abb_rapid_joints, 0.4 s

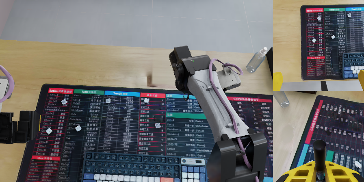R joints 16 131 119 -78 47 89, 461 -245 144, 20 -70 -69, -96 -28 1, 9. L joints 13 76 97 -84 7 11, 271 291 313, 47 -2 -88, 0 -100 2, 94. Camera 75 0 852, 47 2 -88, 6 -100 1
T_ROB_R: MoveAbsJ [15.7,130.8,118.8,-78.0,46.8,89.3], vmax, fine, tool0;
T_ROB_R: g_MoveTo 9.5;
T_ROB_L: MoveAbsJ [12.6,76.1,97.4,-83.8,7.0,10.6], vmax, fine, tool0;
T_ROB_L: g_MoveTo 94.4;

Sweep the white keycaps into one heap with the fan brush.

T_ROB_R: MoveAbsJ [9.8,135.9,124.2,-72.6,50.8,82.3], vmax, fine, tool0;
T_ROB_R: g_MoveTo 0.0;
